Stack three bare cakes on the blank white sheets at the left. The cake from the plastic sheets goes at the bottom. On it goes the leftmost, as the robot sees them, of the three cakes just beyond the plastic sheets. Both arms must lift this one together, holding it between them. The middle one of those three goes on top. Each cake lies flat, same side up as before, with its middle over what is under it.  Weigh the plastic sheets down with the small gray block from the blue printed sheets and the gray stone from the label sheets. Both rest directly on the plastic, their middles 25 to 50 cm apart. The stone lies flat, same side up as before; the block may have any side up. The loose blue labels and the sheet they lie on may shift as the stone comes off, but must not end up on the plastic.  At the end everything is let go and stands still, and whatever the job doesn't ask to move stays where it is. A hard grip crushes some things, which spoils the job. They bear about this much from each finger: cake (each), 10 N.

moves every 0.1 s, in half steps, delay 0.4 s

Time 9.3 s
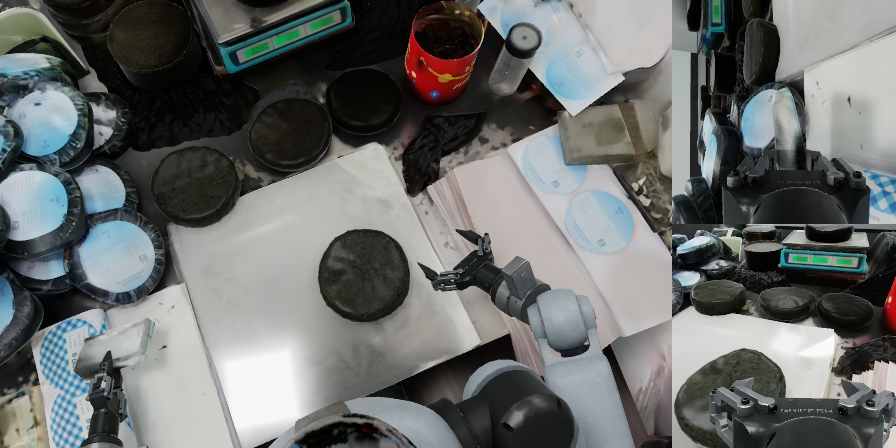C571 R550771334446559560576504565102e606729200 L396783282483551585516586452035e431718134

L550508556501508503490
L549512553499508502490
L547514553499506502490
L547514553499506502490
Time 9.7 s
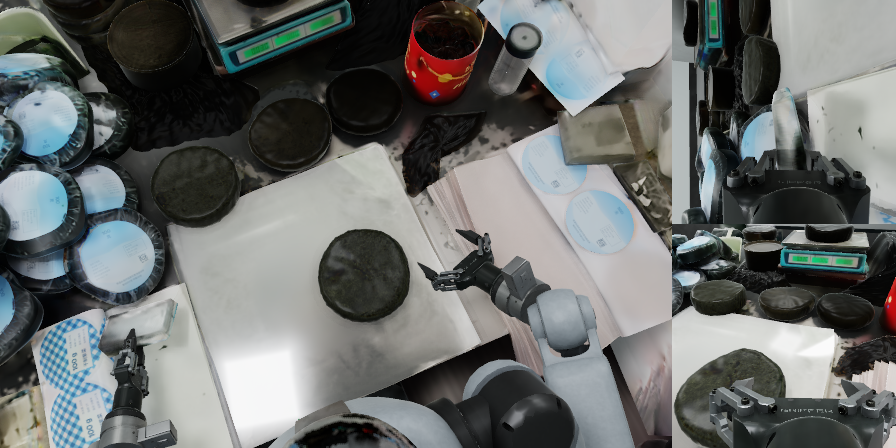C571 R550771334446559560576503565102e606729200 L405785293486551585513586451035e427727140

L547514553500506500490
L547514553500506500490
L547514553499506502490
L547514553497506501490
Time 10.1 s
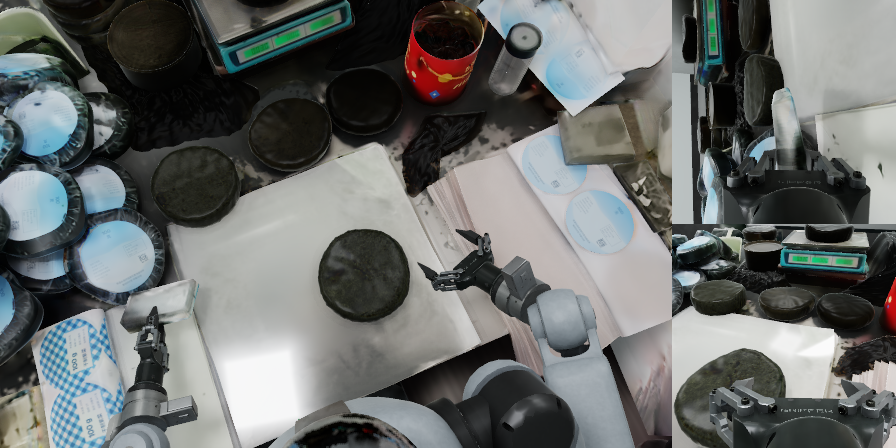C571 R550771334446559560576503565102e606729200 L414787304489550586509586451035e424736149

L547514553499506502490
L547512553499506502490
L548516551497506501490
L547514553499506502490
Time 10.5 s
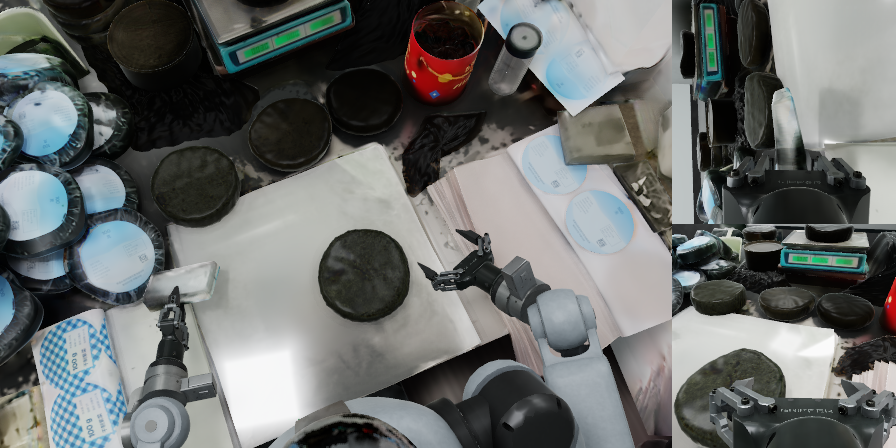C571 R550771334446559560576503565102e606729200 L423789315492550586507586450035e424745159

L547512553
L547514553500506500490
L544516549499508502490e505524554
L539520545498506504490
